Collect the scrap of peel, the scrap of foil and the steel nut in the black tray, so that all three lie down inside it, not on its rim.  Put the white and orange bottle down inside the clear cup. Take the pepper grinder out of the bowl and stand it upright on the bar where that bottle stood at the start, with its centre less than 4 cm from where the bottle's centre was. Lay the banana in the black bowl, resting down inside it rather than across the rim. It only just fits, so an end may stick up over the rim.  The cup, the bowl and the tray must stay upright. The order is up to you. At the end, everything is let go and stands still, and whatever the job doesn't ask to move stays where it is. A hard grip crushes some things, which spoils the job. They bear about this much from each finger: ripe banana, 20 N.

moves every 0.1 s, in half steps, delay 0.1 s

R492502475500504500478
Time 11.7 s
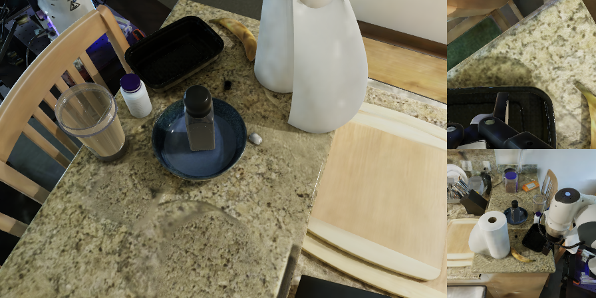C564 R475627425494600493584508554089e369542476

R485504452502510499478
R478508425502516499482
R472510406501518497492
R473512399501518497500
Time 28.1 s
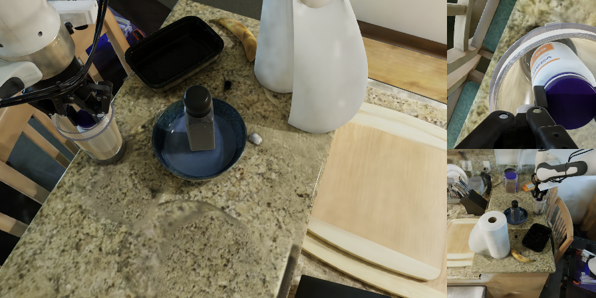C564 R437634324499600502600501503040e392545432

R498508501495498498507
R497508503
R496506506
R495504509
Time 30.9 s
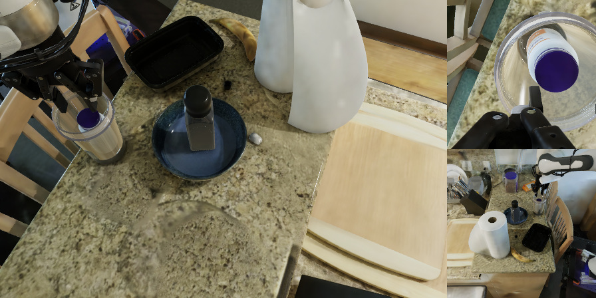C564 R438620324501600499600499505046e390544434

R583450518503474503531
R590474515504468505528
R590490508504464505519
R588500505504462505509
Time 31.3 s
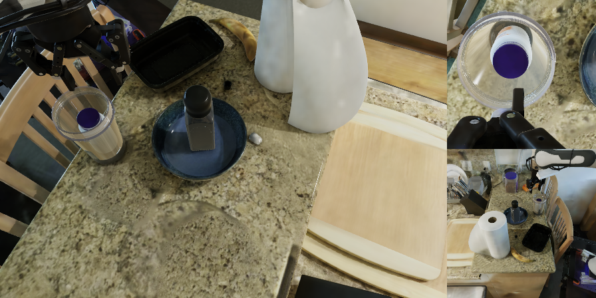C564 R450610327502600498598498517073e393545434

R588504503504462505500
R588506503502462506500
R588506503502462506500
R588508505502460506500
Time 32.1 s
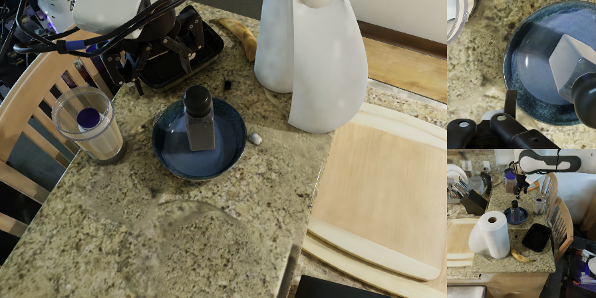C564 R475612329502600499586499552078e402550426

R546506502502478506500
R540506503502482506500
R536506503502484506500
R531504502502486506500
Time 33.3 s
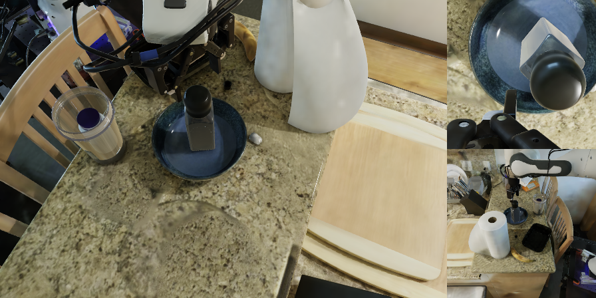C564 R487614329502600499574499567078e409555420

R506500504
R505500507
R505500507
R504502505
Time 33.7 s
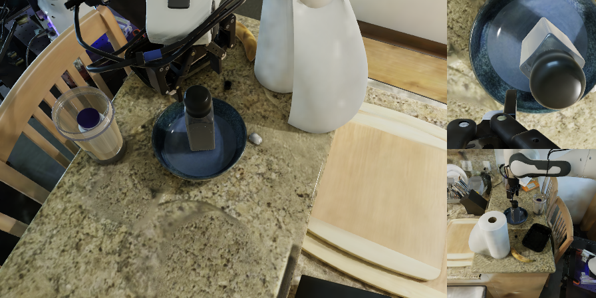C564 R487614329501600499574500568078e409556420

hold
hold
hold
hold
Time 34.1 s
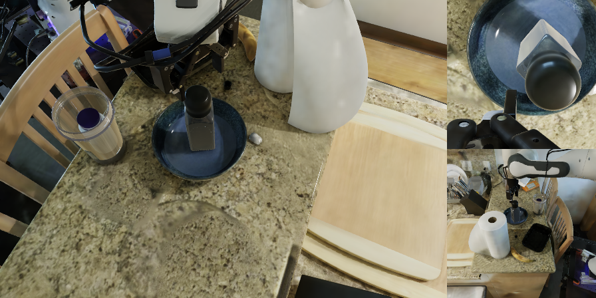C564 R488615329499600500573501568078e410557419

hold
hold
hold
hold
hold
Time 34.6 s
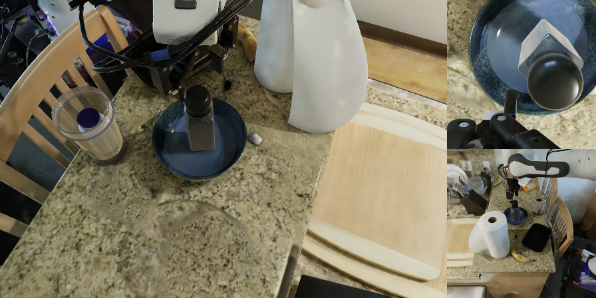C564 R488615329499600500573501568078e410557419

hold
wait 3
R496518500
R492534497
R490542498
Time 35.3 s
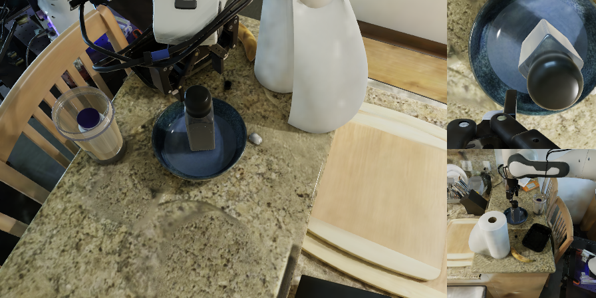C564 R487615329499600500574501568078e411557419

R494548496
R497544497
R499538498
R499530498
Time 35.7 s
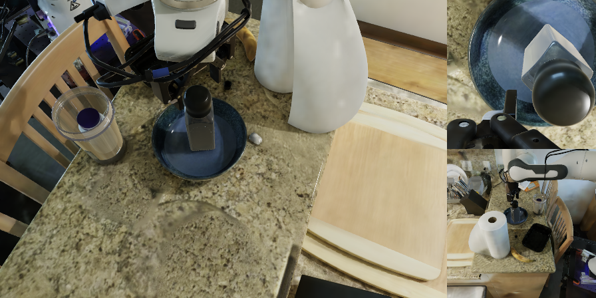C564 R487621329498600501574501567078e410557419

R499522498
R499520498
R499520498
R499522498
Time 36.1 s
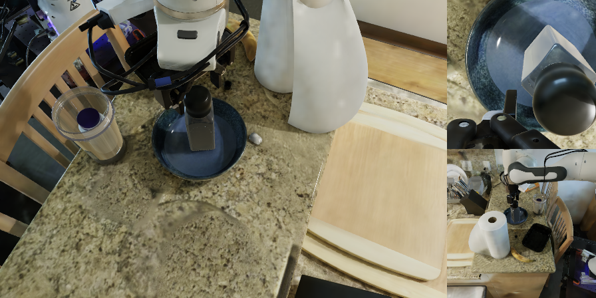C564 R487624329498600501574501567078e410557419

R499520498
R497516499
R497512499
R500508500
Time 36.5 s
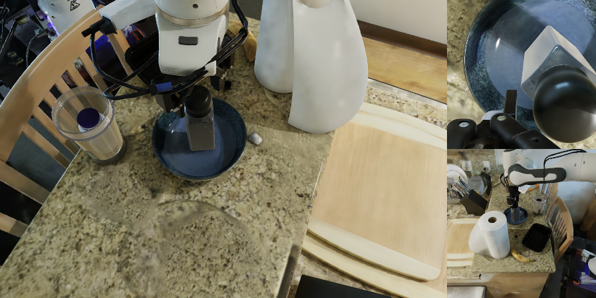C564 R487626329498600501574501567078e410557419

R500506500
R500504500498498496460
R500504500498498496460
R498504501498498496460
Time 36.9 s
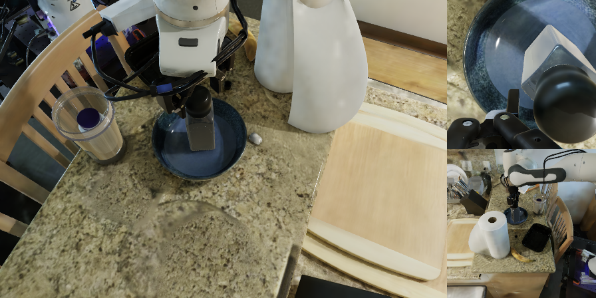C564 R487626328498600500574501567070e410557419

R496500502498498496460
R495498504501498497460
R496496506501498497460
R498496505502498499460
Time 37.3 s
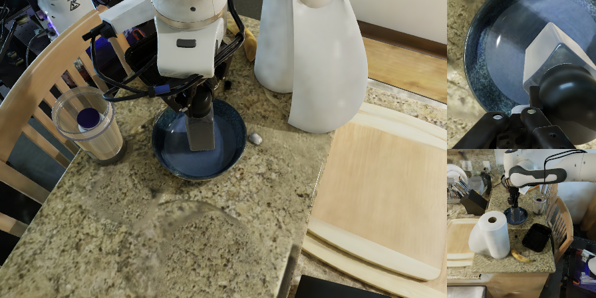C564 R487627328499600499574501567046e410556420

R500496504502498499460
R501496502
hold
hold
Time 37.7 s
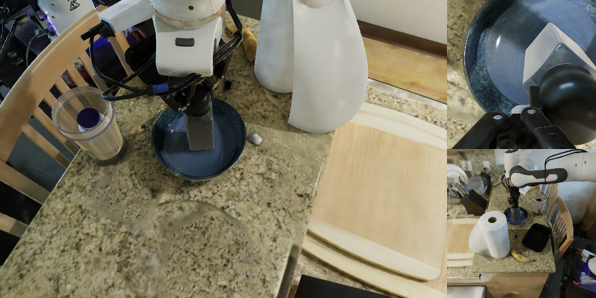C564 R486627328499600499574501568046e409556420

hold
R503498501
R503498501
R501498502
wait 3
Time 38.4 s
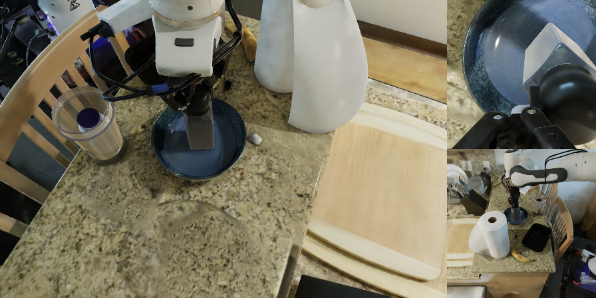C564 R486627329499600500573501568046e409556420

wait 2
R502472499
R504446498
R488418507
R472400516
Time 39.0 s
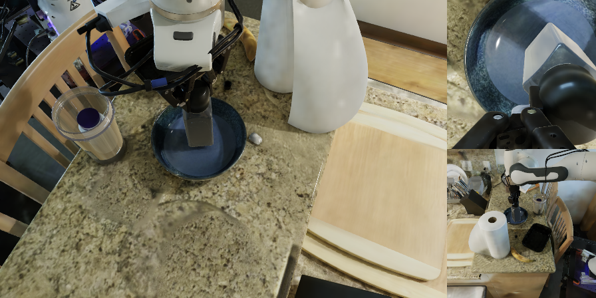C564 R486623329499600500573501568046e409555421

R451414527
R435432536
R424458540500502500490
R417480545500504500490
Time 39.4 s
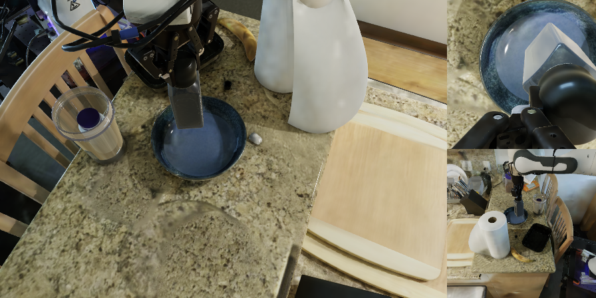C564 R480609332500600500574500568046e405552425

R413496547500516500490
R410504548500526500490
R411514546497536499490
R414520544497542499490
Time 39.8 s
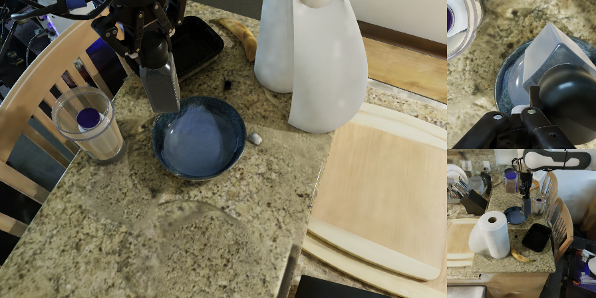C564 R469606338499600502577500563046e398546432

R439520532495534498490
R447522528495534498490
R454522525495532498490
R455522523495530498490
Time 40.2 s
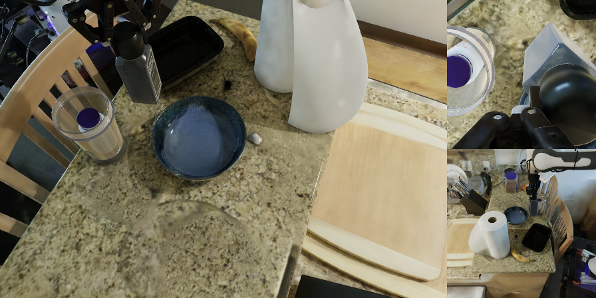C564 R459607344498600502586501551046e392543440

R464520517494526496490
R468518511494520496490
R472516510494514496490
R474514506497512497490
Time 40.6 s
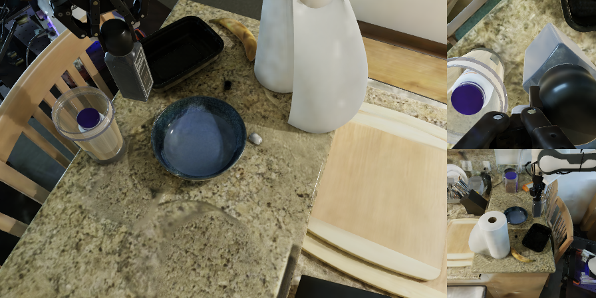C564 R454609347498600502590501544046e389541445

R478514505497510497490
R480514504496510495490
R482514503494510496490
R482512503494508496490
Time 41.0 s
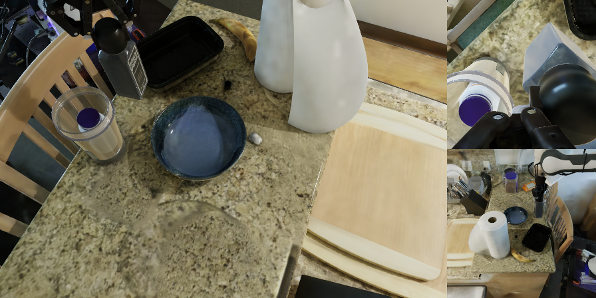C564 R451610349498600502591501542046e387541447

R487510499495508498490
R492508497495508498490
R495508493495508498490
R496508491495508498490
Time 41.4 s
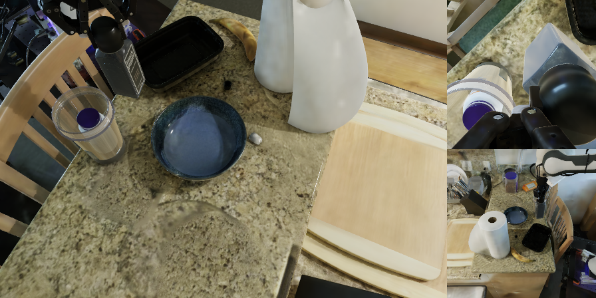C564 R449610350498600502591501541046e386540449

R496508491495506498490
R498506490495506498490
R497506493497506497490
R498504496
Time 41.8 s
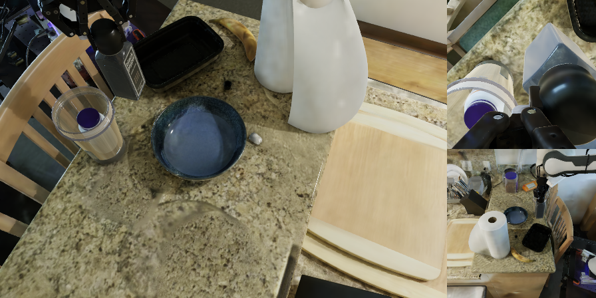C564 R449611349499600501592500540046e386540449

hold
hold
R503498503
R503498503
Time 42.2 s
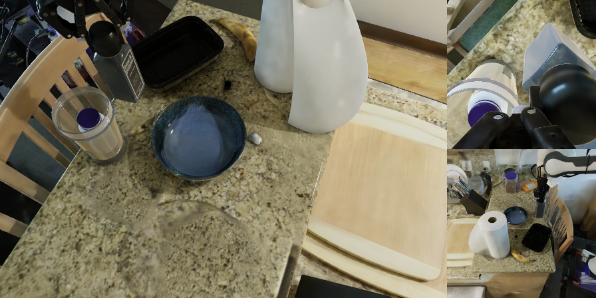C564 R449611348500600500592500538046e385540450

hold
hold
hold
hold
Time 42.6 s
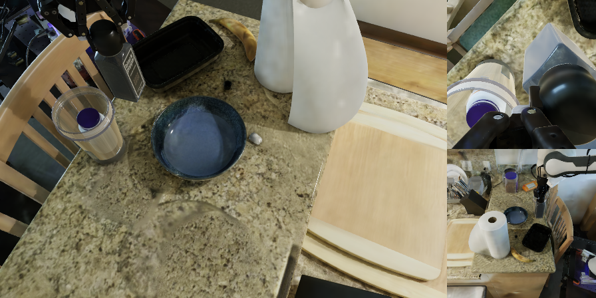C564 R449611349500600500592500538046e385540450

R500524500
R500548500
R502564499
R502566499
R502560499
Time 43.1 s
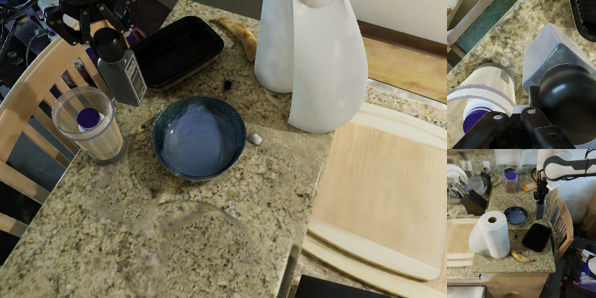C564 R449617349500600500592500538046e385540450

R503542497
R502534495
R504528494
R504526494
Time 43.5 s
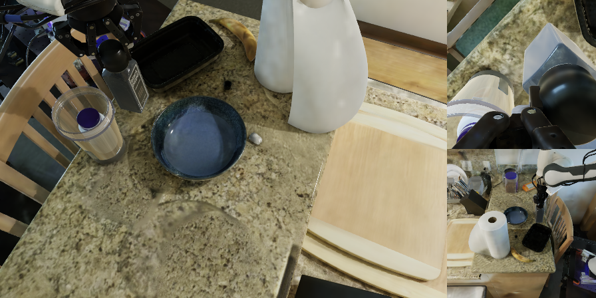C564 R448623350500600500592500538046e385540450

R504522494
R506522493
R506522493
R506524493
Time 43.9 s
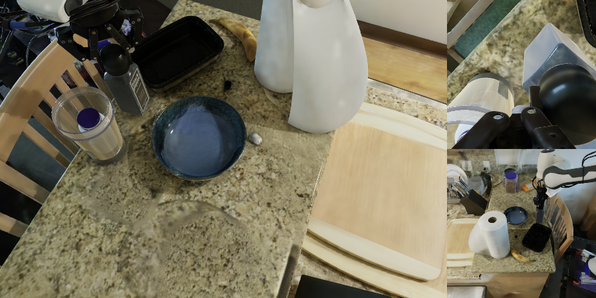C564 R448626350500600500592500538046e385540450

R506522493
R506518493
R506512493
R506508493500500500524
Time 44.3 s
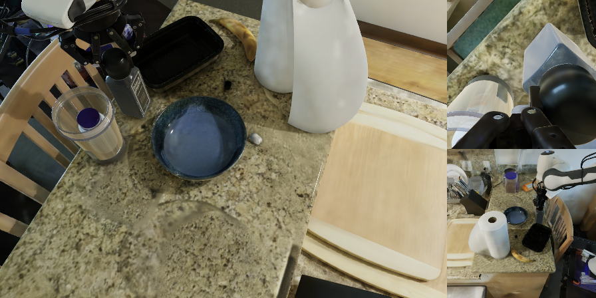C564 R448628350500600500592500538046e385540449

R506504493500500500524
R506504493500500500524
R504504494501500502517
R502506495501500502508
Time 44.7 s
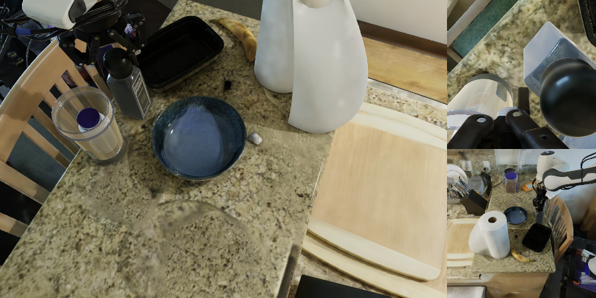C564 R449628349500600499592500538066e386540449

R502506495
R502504495
R502502495
hold
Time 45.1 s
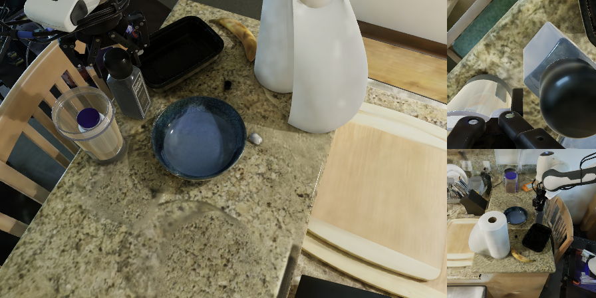C564 R449629349500600500592500538070e386540449

hold
hold
hold
hold
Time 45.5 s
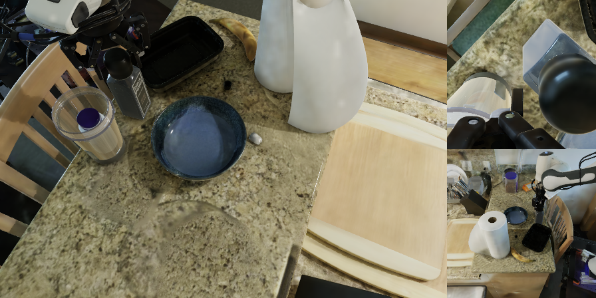C564 R449629348500600500592500538070e386541448

R497498503
R497498503
R497498503
R497498503
R497498503
R496498502
R496498502
R497498503
R497498503
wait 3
R498472501
R498446501
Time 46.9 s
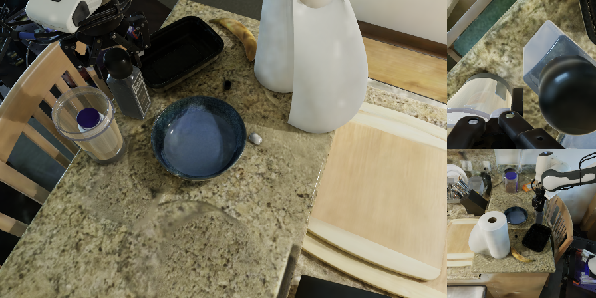C564 R449629349499600500592501538070e386540448

R510410502500494500500
R520386507499488498500
R547408513499482498500
R569442521499474498500
